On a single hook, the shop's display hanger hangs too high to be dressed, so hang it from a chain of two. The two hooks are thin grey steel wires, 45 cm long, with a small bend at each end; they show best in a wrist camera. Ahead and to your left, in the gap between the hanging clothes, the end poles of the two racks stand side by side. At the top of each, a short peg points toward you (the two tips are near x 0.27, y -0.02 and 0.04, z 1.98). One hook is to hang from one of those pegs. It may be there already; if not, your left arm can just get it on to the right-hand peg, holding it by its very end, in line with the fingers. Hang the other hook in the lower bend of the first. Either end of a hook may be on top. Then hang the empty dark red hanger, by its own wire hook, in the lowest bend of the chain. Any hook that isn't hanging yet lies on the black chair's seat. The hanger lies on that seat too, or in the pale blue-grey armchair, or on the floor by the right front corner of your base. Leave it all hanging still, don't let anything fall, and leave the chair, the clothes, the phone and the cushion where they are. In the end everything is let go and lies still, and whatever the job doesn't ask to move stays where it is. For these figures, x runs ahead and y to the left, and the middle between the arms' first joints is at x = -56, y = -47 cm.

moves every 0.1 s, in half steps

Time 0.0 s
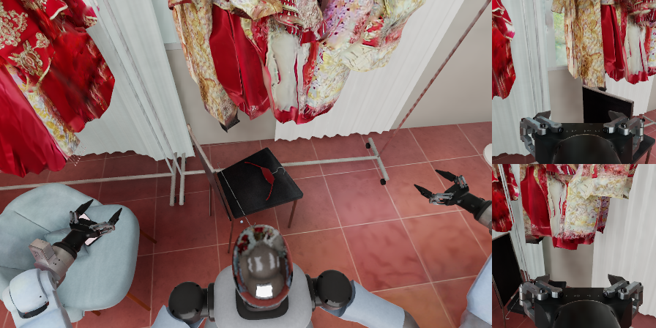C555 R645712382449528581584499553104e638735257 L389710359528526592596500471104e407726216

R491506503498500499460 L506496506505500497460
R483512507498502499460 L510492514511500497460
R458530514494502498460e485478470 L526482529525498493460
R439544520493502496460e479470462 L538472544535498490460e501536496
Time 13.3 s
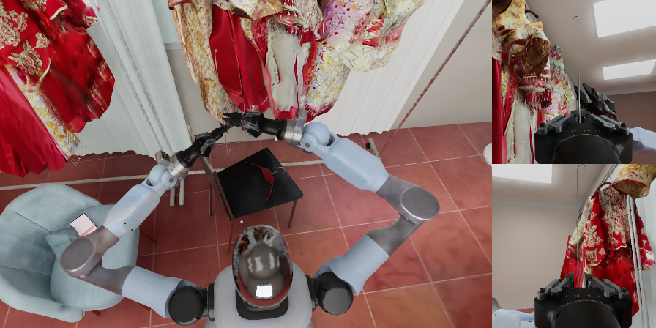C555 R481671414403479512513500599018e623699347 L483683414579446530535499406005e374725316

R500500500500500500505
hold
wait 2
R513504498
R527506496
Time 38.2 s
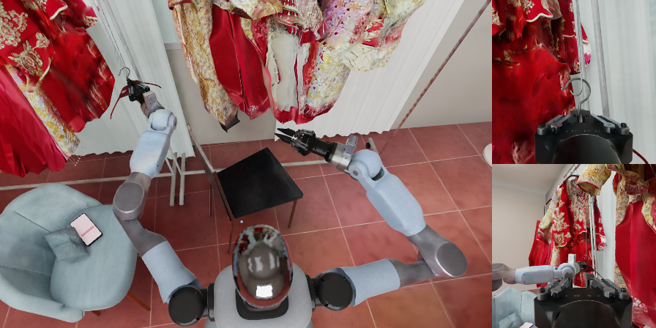C555 R524690413409489539540500592022e645731317 L371705501437495577577507563007e404712354

L510518482
L517524493
L509530499
L507526504
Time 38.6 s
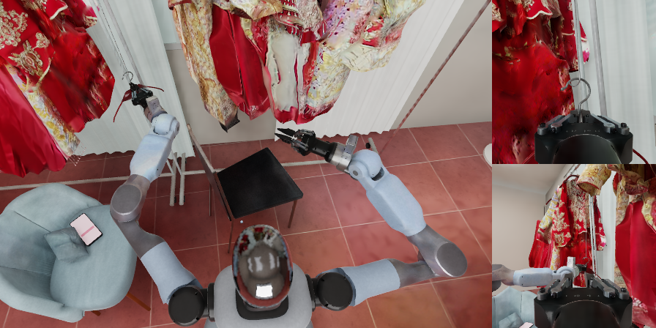C555 R524690413409489539540500592022e645731317 L373709500437495578577507563007e402713353

L508516509
L508504507
L501504503
L496502499
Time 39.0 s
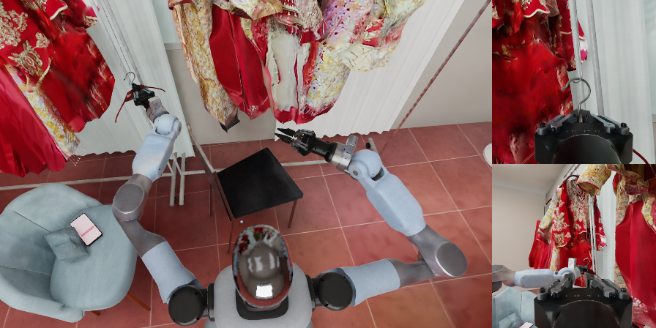C555 R524690413409489539540500592022e645731317 L374710501437495578577507563007e403714354

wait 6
L498506499
L498508499
L500508500498500499522
L502508501498500499522
L502506501500500500519
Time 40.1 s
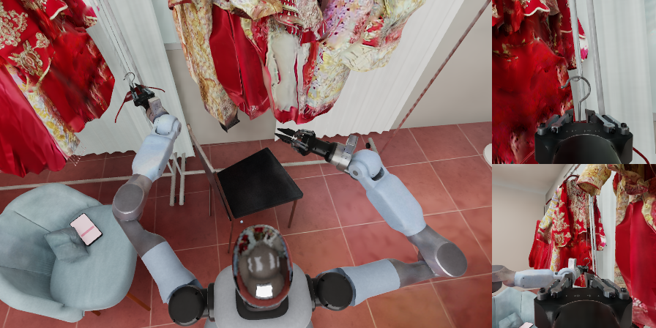C555 R524690413409489539540500592022e645731317 L374711501437495578577507563024e403714354

L502502501500500500506
hold
hold
hold
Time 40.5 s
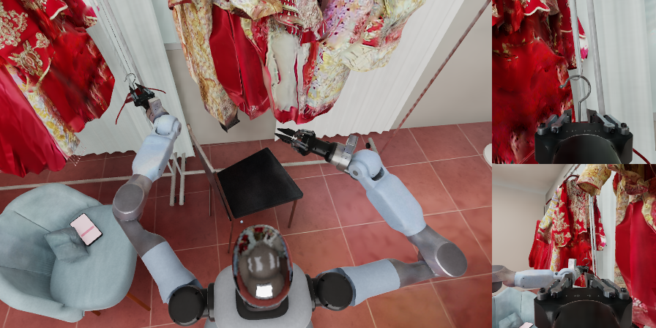C555 R524690413409489539540500592022e645731317 L374711501437495578577507563027e403714354

hold
L507500492
L514500483
L526496464
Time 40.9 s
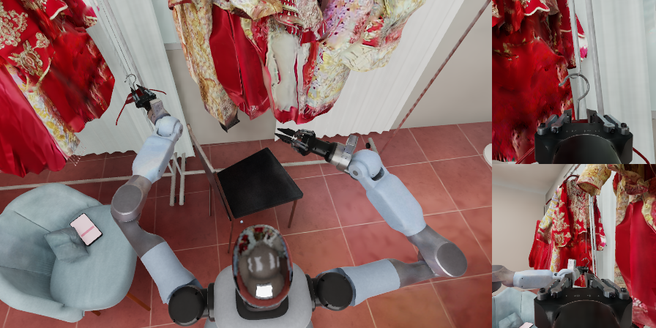C555 R524690413409489539540500592022e645731317 L376712499437496577577508564027e401714352

L537492449502502501500
L547488427501510496540
L546486410500516494540
L538478388501520492532
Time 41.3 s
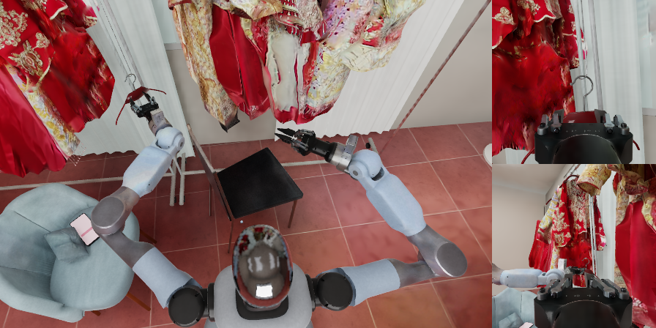C555 R524690413409489539540500592022e645731317 L382711486440497580580506560056e392712342

L543476381501524490514
L536478394501522490505
L533478412502520492500e451526413
L525484443501514496500e468524443
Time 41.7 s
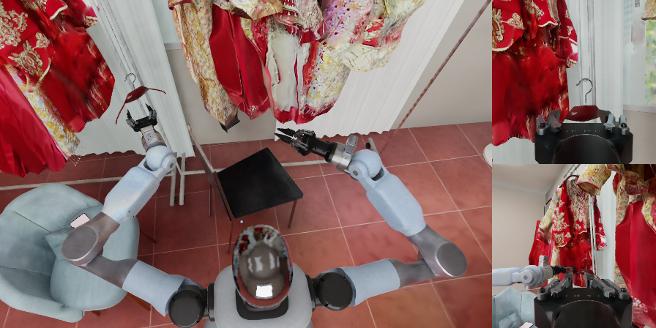C555 R524690413409489539540500592022e645731317 L388708464453501588588501547070e378715321

L512486462501508496500
L509494484
L501492492
L501494498
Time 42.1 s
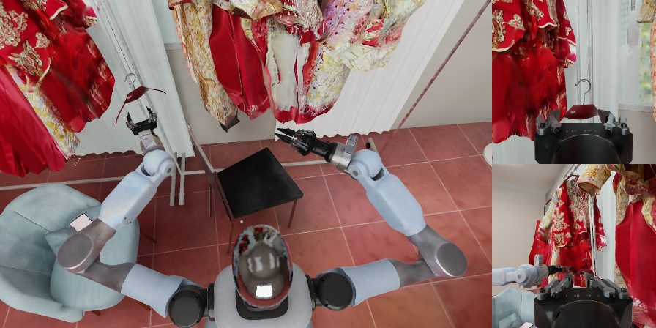C555 R524690413409489539540500592022e645731317 L390707460455501589589500545070e376716317

L498494499
L498494499
L498494499
L498494499
L498496499
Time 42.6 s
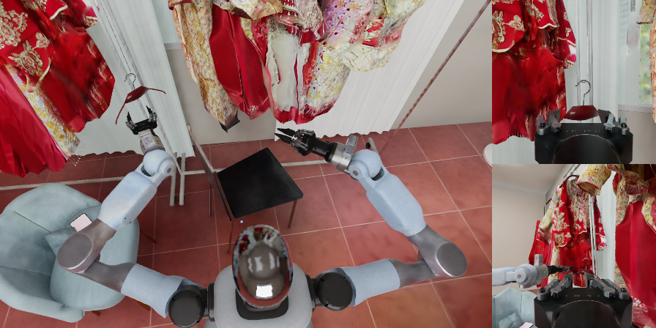C555 R524690413409489539540500592022e645731317 L390707460455501589589500545070e376716317

hold
hold
hold
hold
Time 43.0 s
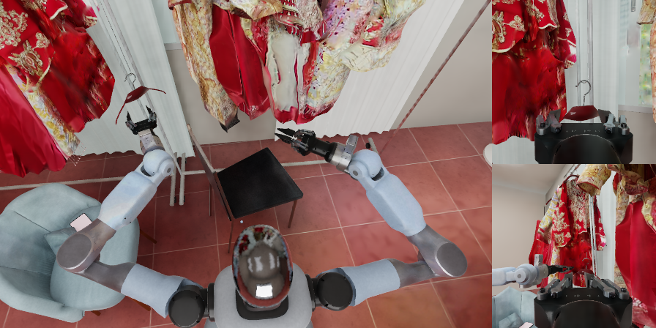C555 R524690413409489539540500592022e645731317 L390707460455501589589500545070e376716317

hold
hold
hold
hold
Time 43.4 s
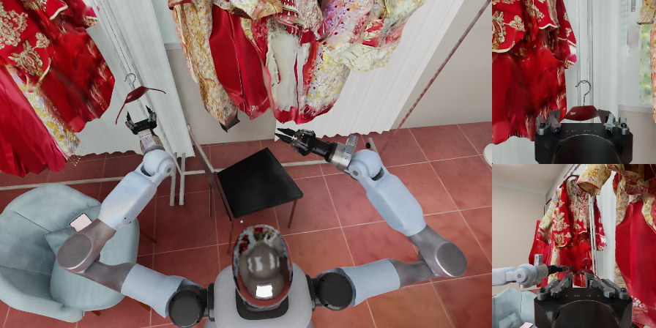C555 R524690413409489539540500592022e645731317 L390707460455501589589500545070e376716317

hold
hold
hold
hold
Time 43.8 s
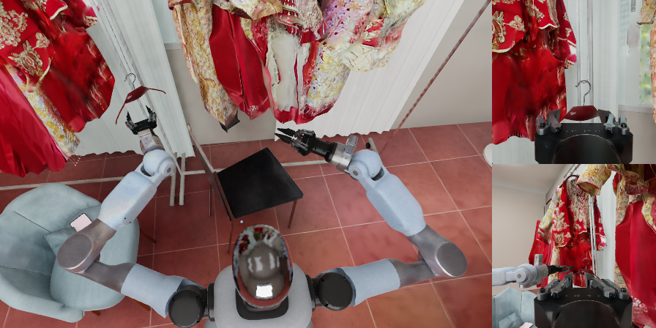C555 R524690413409489539540500592022e645731317 L390707460455501589589500545070e376716317

done
